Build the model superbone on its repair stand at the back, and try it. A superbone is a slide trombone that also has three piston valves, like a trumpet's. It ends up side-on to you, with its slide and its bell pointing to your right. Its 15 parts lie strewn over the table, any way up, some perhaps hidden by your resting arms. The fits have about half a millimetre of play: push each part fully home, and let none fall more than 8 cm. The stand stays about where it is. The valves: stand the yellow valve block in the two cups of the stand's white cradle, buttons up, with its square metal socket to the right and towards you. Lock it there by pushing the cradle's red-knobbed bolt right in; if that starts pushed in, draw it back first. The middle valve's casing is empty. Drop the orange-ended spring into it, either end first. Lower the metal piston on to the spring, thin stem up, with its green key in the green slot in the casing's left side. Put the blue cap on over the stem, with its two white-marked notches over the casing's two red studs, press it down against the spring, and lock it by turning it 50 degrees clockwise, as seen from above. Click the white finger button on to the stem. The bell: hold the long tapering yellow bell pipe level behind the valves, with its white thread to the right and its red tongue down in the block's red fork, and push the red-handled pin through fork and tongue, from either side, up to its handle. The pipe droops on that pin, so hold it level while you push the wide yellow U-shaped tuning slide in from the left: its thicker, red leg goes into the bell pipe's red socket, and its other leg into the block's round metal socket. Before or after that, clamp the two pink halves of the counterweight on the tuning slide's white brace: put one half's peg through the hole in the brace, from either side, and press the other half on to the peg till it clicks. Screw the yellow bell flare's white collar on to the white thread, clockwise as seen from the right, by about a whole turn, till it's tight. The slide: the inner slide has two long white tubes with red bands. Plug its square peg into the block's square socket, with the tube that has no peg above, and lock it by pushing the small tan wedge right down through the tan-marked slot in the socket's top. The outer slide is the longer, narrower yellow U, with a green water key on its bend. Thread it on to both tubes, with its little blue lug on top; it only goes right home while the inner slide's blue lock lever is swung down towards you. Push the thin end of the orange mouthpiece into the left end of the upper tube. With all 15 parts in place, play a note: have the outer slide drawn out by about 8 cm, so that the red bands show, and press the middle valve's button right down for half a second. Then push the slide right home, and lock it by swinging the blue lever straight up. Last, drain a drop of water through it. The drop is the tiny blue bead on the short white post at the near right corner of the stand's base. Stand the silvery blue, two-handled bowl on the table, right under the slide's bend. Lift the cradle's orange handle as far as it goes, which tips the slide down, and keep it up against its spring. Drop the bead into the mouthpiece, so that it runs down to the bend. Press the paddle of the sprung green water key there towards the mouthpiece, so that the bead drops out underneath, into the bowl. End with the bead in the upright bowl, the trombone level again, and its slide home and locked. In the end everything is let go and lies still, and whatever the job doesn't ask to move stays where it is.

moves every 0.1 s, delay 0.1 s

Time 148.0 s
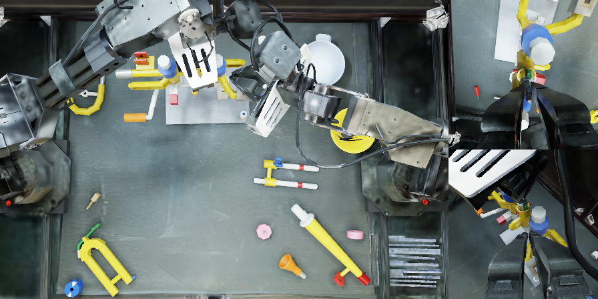C586 R508638292428552546554501584000 L485648304497600502528503404007

L499499500500493500494
hold
hold
hold
L499500501500509501494
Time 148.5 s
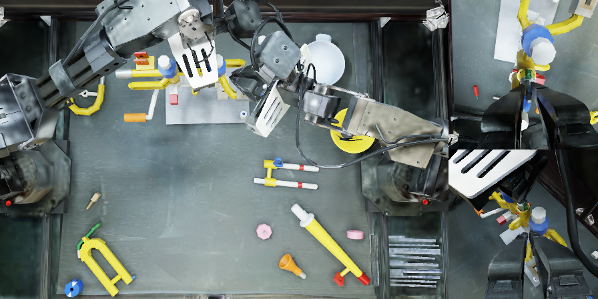C586 R508638292428552546554501584000 L485648304497600502531503405007

L499499501500519500494
L500499500500522500494
L500499500500519500494
L500495500500512500494
L499492499500505500494
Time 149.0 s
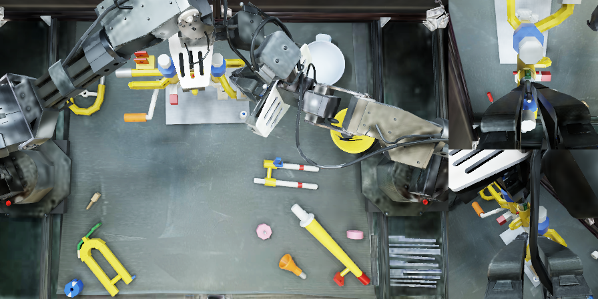C586 R508638292428552546554501584000 L485648305497600503507503400007

L500490499
L502487500
L502483499
L502485499
L503489499
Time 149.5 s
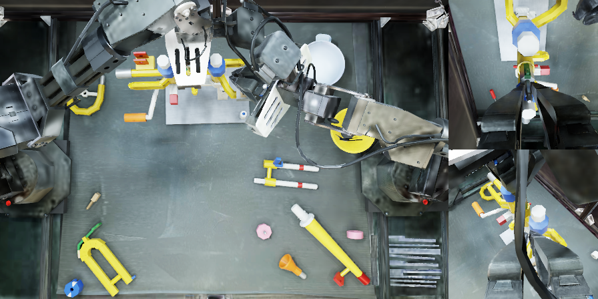C586 R508638292428552546554501584000 L485642305498600503506503400007

L502491501
L502494501
L501496500501501499494
hold
L502502500
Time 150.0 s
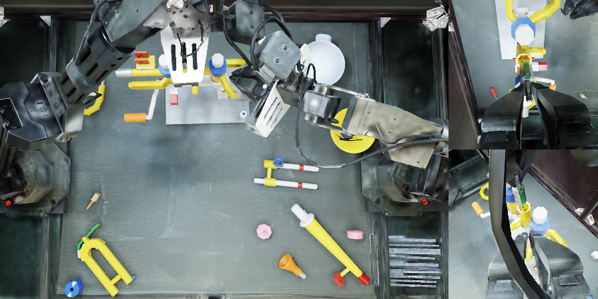C586 R508638292428552546554501584000 L484638305499600504506504400007

L503503500
L503504500
L503504500
L503504500
L503504500
L502504500
L503504500
L503504500
L503504500
L503504500
L503504500
L503504500
L502503501
L502503501
L502503501
L502503501
L501503501
L502502500
L501502500
L501502500
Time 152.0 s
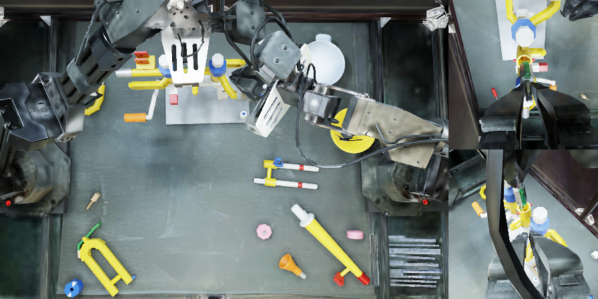C586 R508638292428552546554501584000 L485638305499600504506504400007

L500502500
hold
hold
hold
hold
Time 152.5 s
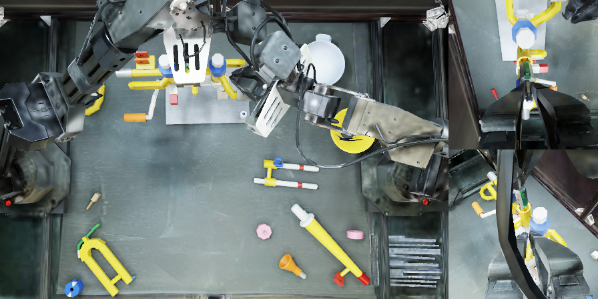C586 R508638292428552546554501584000 L485639305498600504505504400007

L499498499
L498496499
L498495498
L498494498
L498495499
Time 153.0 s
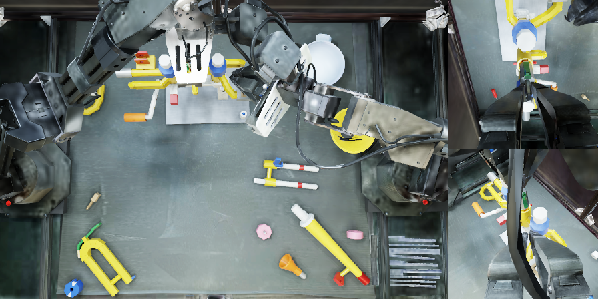C586 R508638292428552546554501584000 L486640305498600504505504400007

L498495499
L498496499501501496494
L497497499502501494494
L497496499502500491494
L497499499502500492494
L497499500500488494494
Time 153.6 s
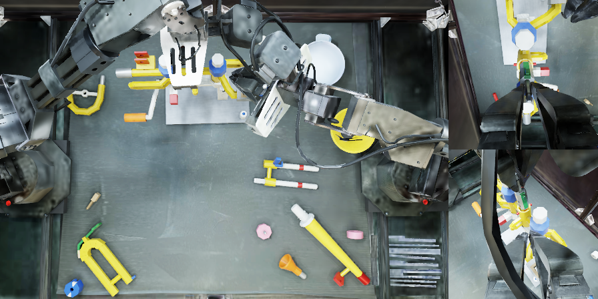C586 R508638292428552546554501584000 L485640305504600506505506400007

L497498500498476496494
L497498501497467498494
L497497502496463498494
L497497503496458498494
L498497503496455498494
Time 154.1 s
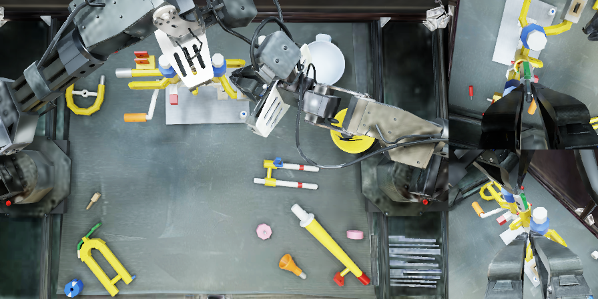C586 R508638292428552546554501584000 L484641302506600505546501411007

L498497503496453497494
L499498504496451497494
L498498504495449498494
L497497504495447498494
L497498503495447498494
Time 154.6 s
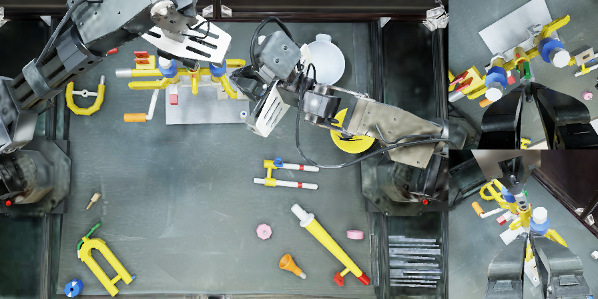C586 R508638292428552546554501584000 L484641299507600503595494469007

L497498503495447497494
L496497503495447497494
L496497504495446498494
L496498503495448498494
L496499503495449498494
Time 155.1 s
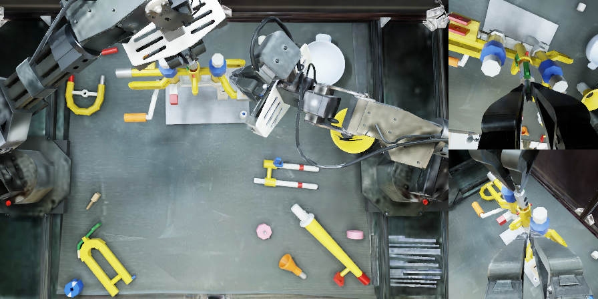C586 R508638292428552546554501584000 L487641296510599502580491559007

L495498503495451498494
L495498502495453498494
L496498502495456499494
L496499502496459499494
L496499502496463499494
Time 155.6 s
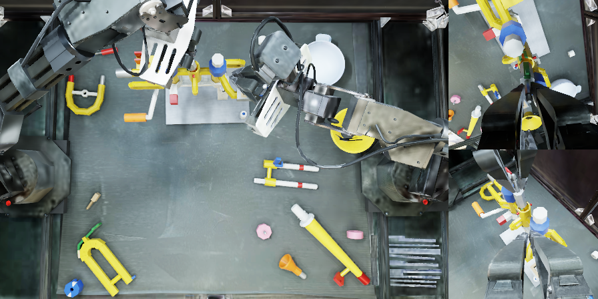C586 R508638292428552546554501584000 L490640296512599503520495598007

L496499501496467499494
L497500501498480500494
L497500500499492500494
L497499500
L496499501
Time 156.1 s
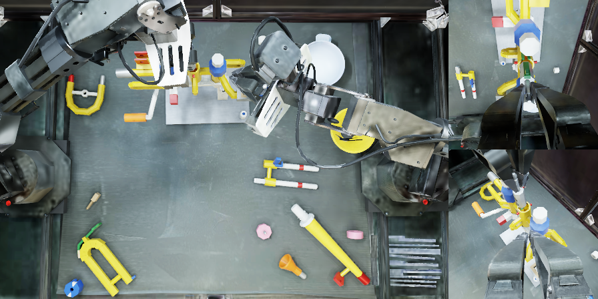C586 R508638292428552546554501584000 L491640297513599503492498600007

L497499500
L497499500
L497500500
L497500500
L497500500
L497500500
L498499501
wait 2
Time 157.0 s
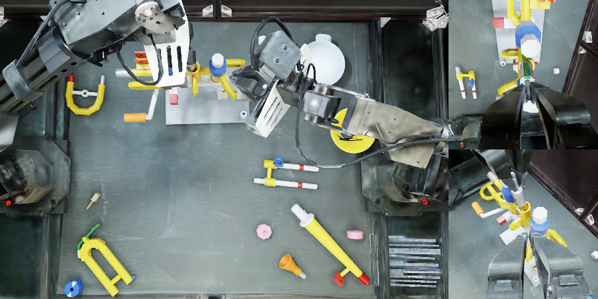C586 R508638292428552546554501584000 L490640297513599503491498600007

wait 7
L501499501
L503500500500502500494
L503501501
L504503501499502500494
L504505501
L504505502499503501494
L503504502
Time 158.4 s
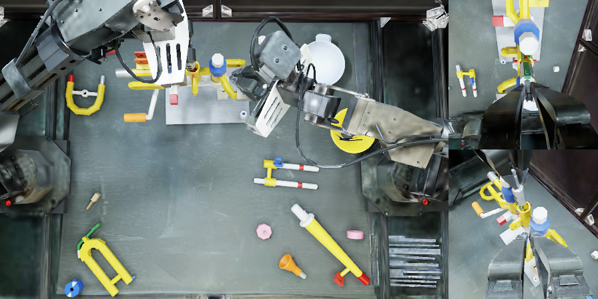C586 R508638292428552546554501584000 L490639297514599503493498600007

L502505502
L502505501
L502505501
L502505501
L502505501
L502506500
L502505501
L502505501
L502505501
L502505501
L502505501
L501503500
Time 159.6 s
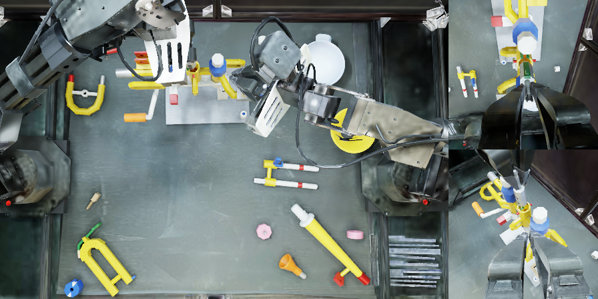C586 R508638292428552546554501584000 L491640297513599502494499600007

L501502500
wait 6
L501500500501500499494
L501499500501501498494
L501502500500501500494
L499504499499500502494
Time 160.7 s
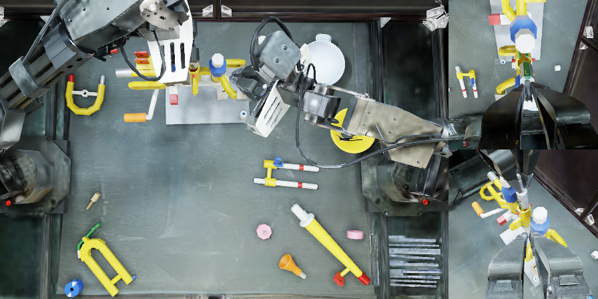C586 R508638292428552546554501584000 L492641298514599503495498600007

L499505499499500503494
L500506500499500503494
L501506500
L501506500
L500507499
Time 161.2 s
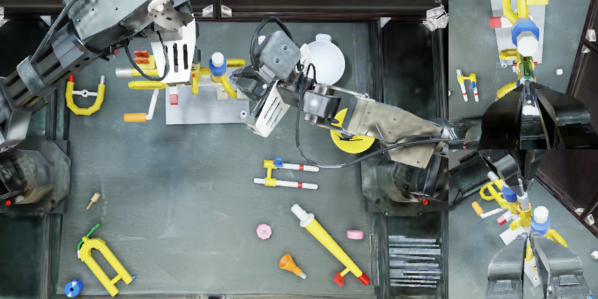C586 R508638292428552546554501584000 L492643298511599501495500600007

L500509499
L500508499
L499506499
L499505499
L499505499
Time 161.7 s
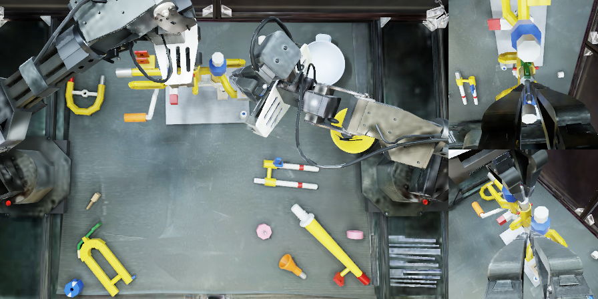C586 R508638292428552546554501584000 L492647298510599501495500600007

L499506499
L499506499
L499508499
L499510500
L499511499
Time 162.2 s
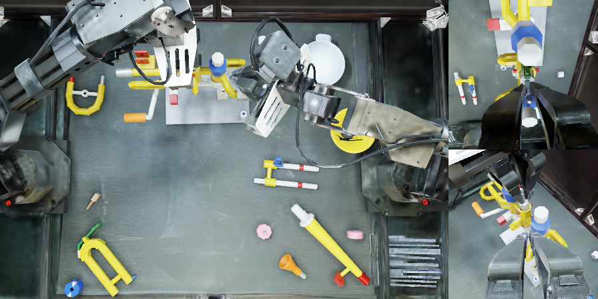C586 R508638292428552546554501584000 L492648298511599501495500600007

L499511500
L499506499
L499504499
L499504499
L499503498
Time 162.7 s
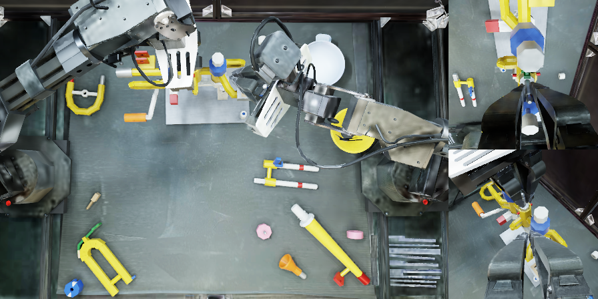C586 R508638292428552546554501584000 L492650298511599501495500600007

L499503499
L499503499
L499503499
L499503499
L499503498
L499503499
L499502499
L499502499500500501514
L499503498500500501514
L499503499500500501511
L499503499
L498503499
L498502499
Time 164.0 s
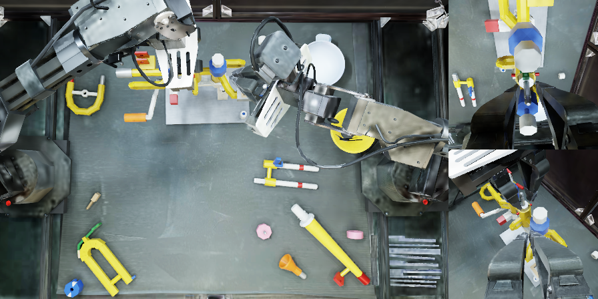C586 R508638292428552546554501584000 L492650298511599501495499600019

L499502498
L492494498
L486484498
L482479496501502501540
L480474495501503500540
L481477488502508499530
L481482482502512499511
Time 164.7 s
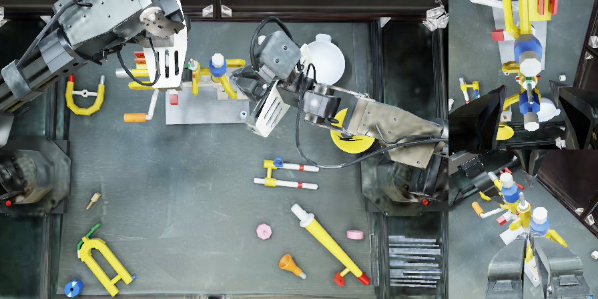C586 R508638292428552546554501584000 L487645296510600501498499600055

L479489474502517500500
L479495468503521500500
L478498465503522500500
L478500465503522500500
L478501466503522501500
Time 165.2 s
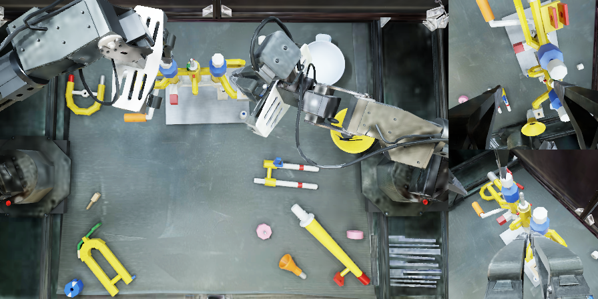C586 R508638292428552546554501584000 L477641285511599501526496596062

L477503466503523501500
L477505466503523501500
L477506466503522501500
L478507466503522501500
L478507467503523501500
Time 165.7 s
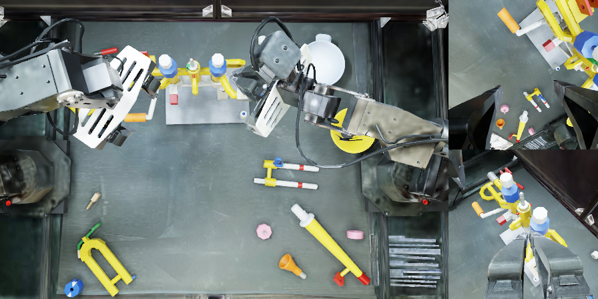C586 R508638292428552546554501584000 L466642270511599502557492581062

L478509467503523502500
L478511467503522502500
L478512467503522502500
L478512468503523501500
L477512468503523501500
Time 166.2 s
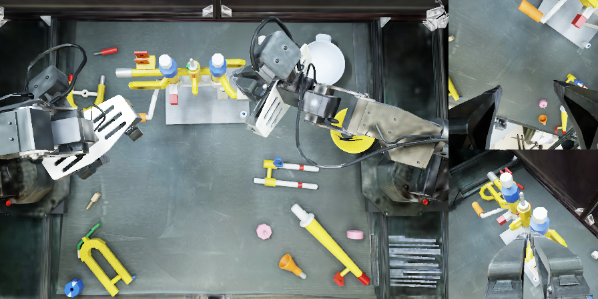C586 R508638292428552546554501584000 L456644256512599502582489556062

L477514468503523502500
L478515468503523502500
L478515469504523502500
L478516469504523502500
L478517468504523502500
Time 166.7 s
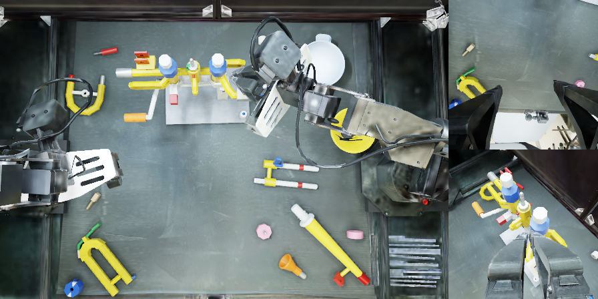C586 R508638292428552546554501584000 L446648243513599502596487524062

L478518469504523502500
L479518469504523502500
L479519469504523502500
L478519469504523502500
L478520469504523502500
